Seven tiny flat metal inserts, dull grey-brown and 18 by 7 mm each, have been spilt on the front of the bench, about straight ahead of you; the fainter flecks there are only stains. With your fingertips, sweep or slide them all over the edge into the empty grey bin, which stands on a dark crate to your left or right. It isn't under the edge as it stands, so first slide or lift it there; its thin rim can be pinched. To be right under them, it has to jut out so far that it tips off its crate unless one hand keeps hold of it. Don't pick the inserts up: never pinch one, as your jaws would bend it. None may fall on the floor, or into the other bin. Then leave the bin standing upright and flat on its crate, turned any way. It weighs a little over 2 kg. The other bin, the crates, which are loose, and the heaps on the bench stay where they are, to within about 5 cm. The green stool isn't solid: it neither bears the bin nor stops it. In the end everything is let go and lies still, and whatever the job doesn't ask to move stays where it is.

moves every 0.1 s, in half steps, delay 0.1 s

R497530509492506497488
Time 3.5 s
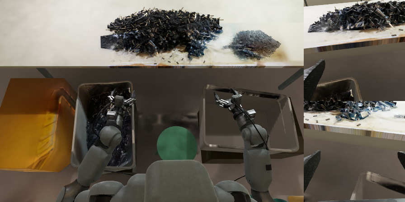C566 R596742379476530592597499525101e623750223 L459736378512526596599498489101e405750234

R494558517484512496488
R484568520482512498491e516492525
R485566522484512496486e523486530
R486572520481510493488
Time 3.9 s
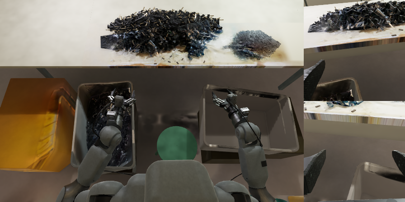C566 R595752382485539591599499517088e624750227 L459736378512526596599498489101e405750234

R484572520481510495491
R485566522482512496486e521486546
R485570522482512496489e532476552
R488568521482510496492
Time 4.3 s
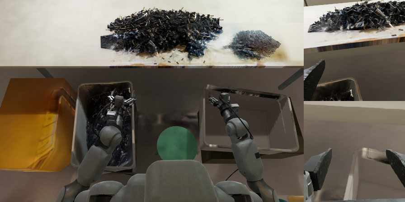C566 R593766386495551586600497508072e626749235 L459736378512526596599498489101e405750234

R488570521482512496487
R490570522483512494488e509488563
R484566520482510496491e507488562
R494540515489506496500
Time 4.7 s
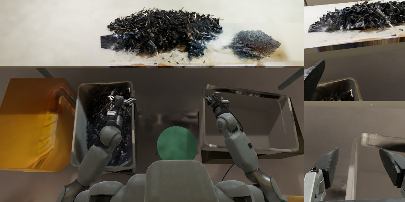C566 R591780390504562579600494499058e628747246 L459736378512526596599498489101e405750234

R493530512492506497488
R494534511491506497488e500494534
R492534510490506498491e508484537
R500524511495504496500
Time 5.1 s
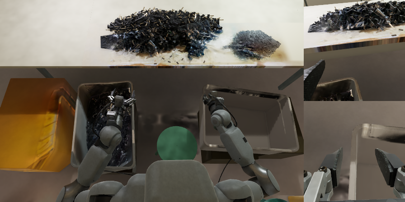C566 R590787392509567574600492495046e628747253 L459736378512526596599498489101e405750234

R499520508496504499500
R498520506494504498500
R496516505e516476527
R496514505496502500500e526466529
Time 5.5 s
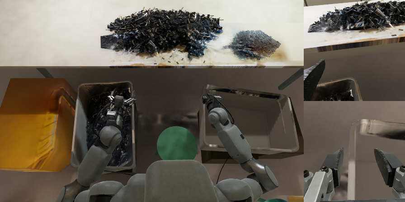C566 R590791393511569571599491493045e627746257 L459736378512526596599498489101e405750234

R505514504
R500512506496502499500
R499510502e507486515
R497502503e510484512
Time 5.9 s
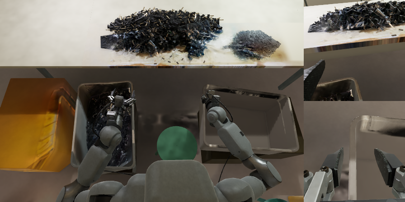C566 R590794394513571569599490492045e630743261 L459736378512526596599498489101e405750234

R504498501
hold
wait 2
R501530498
R501560496
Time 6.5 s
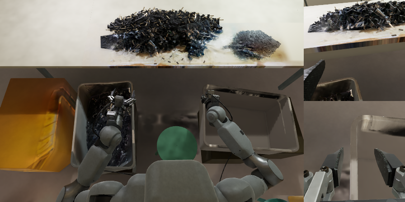C566 R590794394513571570599490492045e631741262 L459736378512526596599498489101e404749234

R499582491498502499500 Le469470510
R498584493498502499493e497498508 Le459462513
R496582494497500501493e500496513
R503574497498500499495
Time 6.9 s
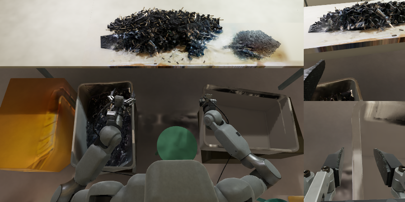C566 R589808394513570570599490491042e629742262 L459736378512526596599498489101e400746235

R503558499498500499485 Le471468510
R497548497498500499486 Le464460512
R501526498500500500465
R497512497499500502472
